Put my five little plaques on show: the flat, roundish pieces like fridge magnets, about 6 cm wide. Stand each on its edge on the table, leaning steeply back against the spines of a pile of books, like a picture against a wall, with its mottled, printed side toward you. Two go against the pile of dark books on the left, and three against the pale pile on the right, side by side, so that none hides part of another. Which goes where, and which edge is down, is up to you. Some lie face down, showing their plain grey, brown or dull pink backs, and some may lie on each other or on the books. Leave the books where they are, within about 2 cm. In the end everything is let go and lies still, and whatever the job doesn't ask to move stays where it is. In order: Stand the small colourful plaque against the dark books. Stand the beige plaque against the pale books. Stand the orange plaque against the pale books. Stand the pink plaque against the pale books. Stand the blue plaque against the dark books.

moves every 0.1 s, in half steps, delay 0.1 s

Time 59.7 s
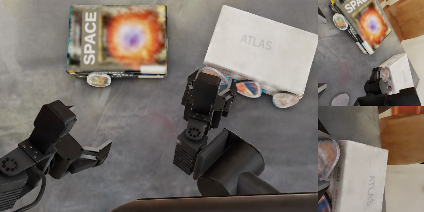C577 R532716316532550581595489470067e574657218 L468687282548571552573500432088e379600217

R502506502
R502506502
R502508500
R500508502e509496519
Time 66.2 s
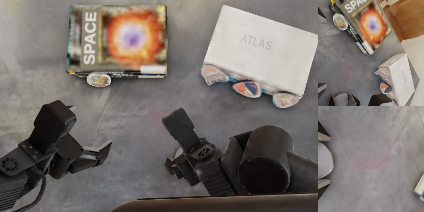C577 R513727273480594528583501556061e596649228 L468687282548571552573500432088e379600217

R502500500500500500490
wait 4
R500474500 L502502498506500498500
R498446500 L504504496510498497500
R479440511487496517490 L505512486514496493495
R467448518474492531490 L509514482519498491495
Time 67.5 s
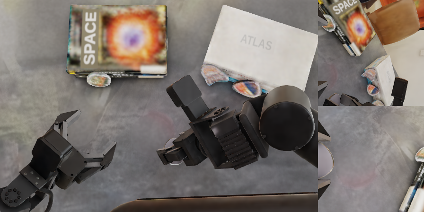C577 R505712275453588501573538557061e597645239 L470687281553552567575508435083e380605214

R460458534468492536490 L509518480519498489500
R458458532466492536490 L509518482519496491500
R460460534468490534490 L511518481519496489495
R458460532468490534490 L511516483521498489495
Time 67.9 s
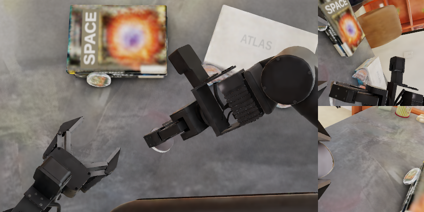C577 R496703280432569476554570547061e592642250 L472688279555537575577513438082e383613213

R458460530466490534490 L509518482519498489494
R460462528466490534490 L509516484519498489500
R460462528466490534490 L511516487519496491500
R458462530468490534490 L513516489519496491500
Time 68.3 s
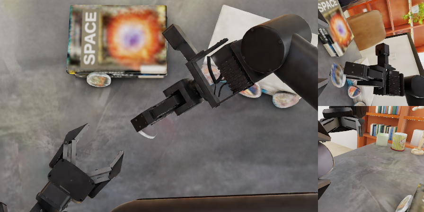C577 R488695285419539456529591529061e581636262 L474690277556520581579516441076e387622212

R461470520474490527490 L518514503512498493500
R463478510479492521490 L521512519
R467492490487496511490 L519504523
R469506474 L515500523
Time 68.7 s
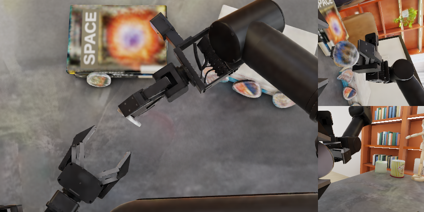C577 R481689288416514447509599512061e565631269 L477692278555512582580517443076e392629212

R483504481 L507502512
R494498492 L504500506
hold
hold
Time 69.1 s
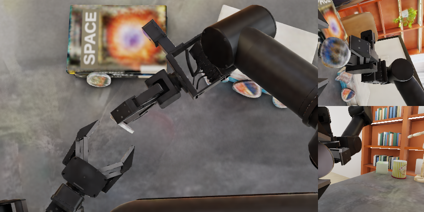C577 R478690285417513446508599512061e563632268 L478692280555512582581517443076e393630213

hold
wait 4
L502500506
L505498514
L509496519502500500495
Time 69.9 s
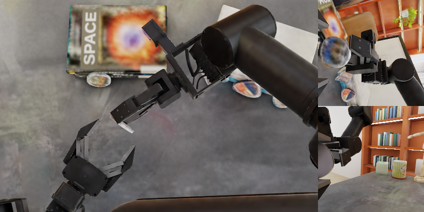C577 R478689285417513446508599512061e564632268 L479692281555512582581517443076e393630213

L513494517502500500495
L511496513
L509494511
L506496504500502498469
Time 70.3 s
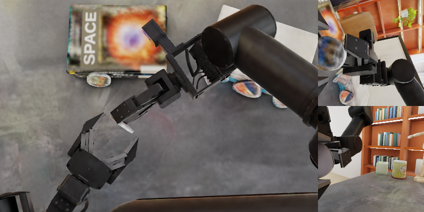C577 R478689285417513446508599512061e564632268 L480692284555512583580518444072e394631214

L504496502500502498469
L500500500500500500478
L500500498500500500488
L500500500500500500488
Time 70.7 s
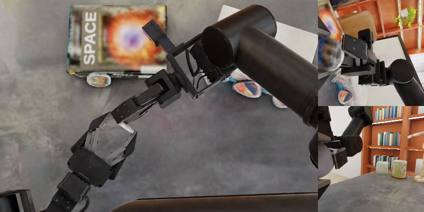C577 R478689285417513446508599511061e563632268 L481691284556511582580517443054e394631215

L500500500500500500488
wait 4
R500500500500498500514
R500500500500500500514
R500500500502500500511
hold
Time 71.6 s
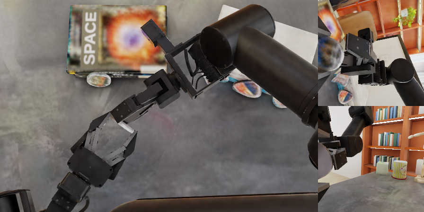C577 R478689285417513446508599512072e563632268 L481691284556511582580518443054e394631215

R502504500
hold
hold
hold
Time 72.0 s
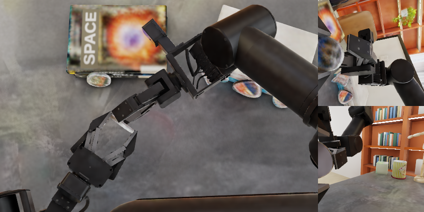C577 R478689285417513446508599512073e564632268 L481691284556511582580518443054e394631214

hold
R510498509 L489500485498498500490
R519496519 L478502473496496500490
R534494530 L490530503484480499490
R544492535 L510558543474464499490
R555492523 L528558564472460494490
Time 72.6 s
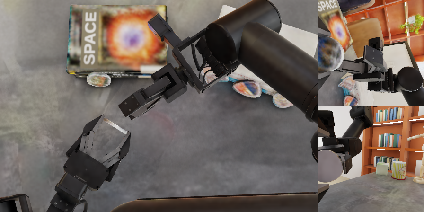C577 R483688288417512446507599512073e565631269 L478696285546518587586514451054e395632214

R558490507 L528558568472460494490
R561488491500500498508 L526558574472458496490
R561488483498500500508 L526558574472458496490
R555490485498500500508 L524548567478464495490
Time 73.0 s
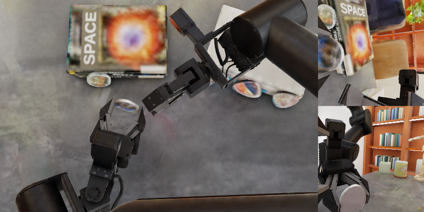C577 R494686289417513446508599512078e575630269 L482710298520537591597504477054e407643217

R547492487 L521542559480468497490
R533492490 L513532545484476497490
R525496491 L514520535490484497490
R512498497 L503512516496492500490
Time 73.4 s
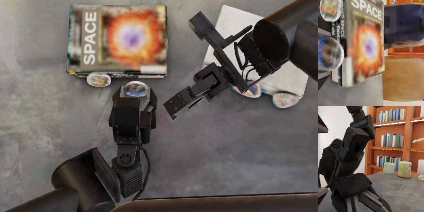C577 R502685286417513445508599512083e585630267 L485718308503549587600500497054e419650221

R506498500 L502502506
hold
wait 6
L500502504
L498504508
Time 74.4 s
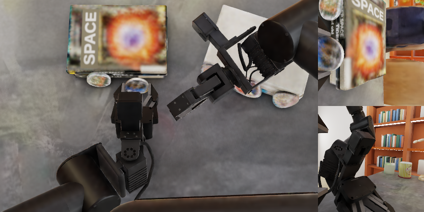C577 R503684286417513446508599511083e586630267 L486719310501550587600500499054e421651222

L497504510
L499502510
L502504508
L502504508
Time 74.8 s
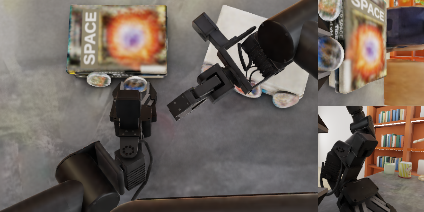C577 R503684286417513446508599511083e586630266 L485720311501550587600500499053e422651223

L499506510
L500504508
L502504506
L504504504
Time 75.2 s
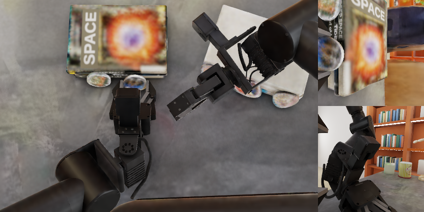C577 R503684286417513446508599511083e586630266 L484721312501550587600500499053e423651223

L502504504
L502504504
L502502504
L502504502
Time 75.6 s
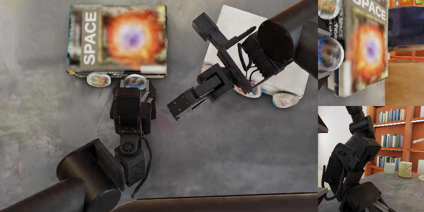C577 R503684286417513446508599511083e586630266 L485722313501550587600500499053e424651223

L502506502
L500500500
L500500500
hold
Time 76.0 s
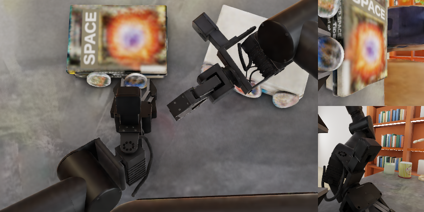C577 R503684286417513446508599511083e586630266 L485722314501550587600500499053e424652223

hold
hold
L500500500500500500514
L500500500500500500510
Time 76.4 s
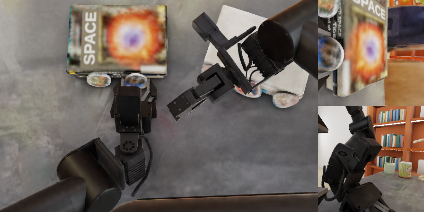C577 R503684286417513446508599511083e586630266 L485722314501550587600500499054e424652223

L500500500500500500507
hold
hold
hold
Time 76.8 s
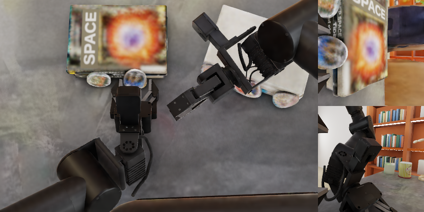C577 R503684286417513446508599511083e586630266 L485722314501550587600500499062e424651223

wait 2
L501498488
L499494478
L500482458
L501472444
L503452440
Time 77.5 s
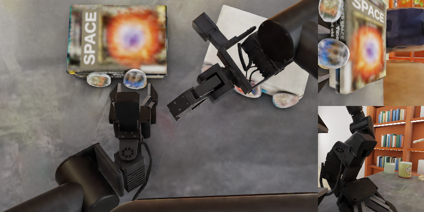C577 R503684286417513446508599511083e586630266 L484719309500549587600500500062e421651221

L503438442
L503444456
L502460466
L501482482
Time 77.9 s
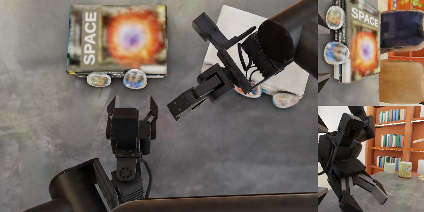C577 R503684286417513446508599511083e586630266 L485708300501550587600500500062e414647218

L502496492
L500502496
L502502496
L502502496
L502502496
hold
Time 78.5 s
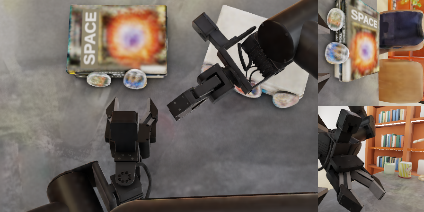C577 R503684286417513446508599511083e586630267 L485707299501550587600500499062e412647217

hold
hold
hold
hold
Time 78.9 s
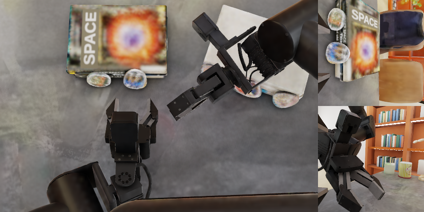C577 R503684286417513446508599511083e586630267 L485707298501550587600500499062e412647217

hold
hold
hold
hold
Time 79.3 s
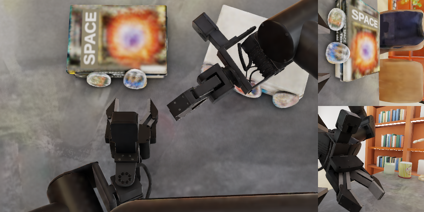C577 R503684286417513446508599511083e586630267 L485707298501550587600500499062e412647217

hold
hold
hold
hold
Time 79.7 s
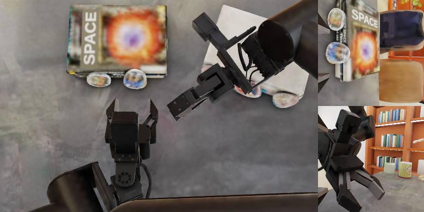C577 R503684286417513446508599511083e586630267 L485707298501550587600500499062e412647217

done
